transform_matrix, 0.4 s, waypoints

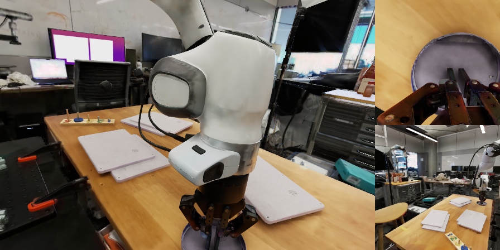R 342 -402 15, 0 0 -100, 61 -79 0, 7. Camera 107 -541 333, 67 66 -34, 72 -69 8
matrix: 0.792 0.610 -0.003 0.342 0.610 -0.792 -0.002 -0.402 -0.004 0.000 -1.000 0.015; gripper: 0.007

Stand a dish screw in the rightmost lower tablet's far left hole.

matrix: 0.792 0.610 -0.003 0.342 0.610 -0.792 -0.004 -0.402 -0.005 0.002 -1.000 0.015; gripper: 0.000
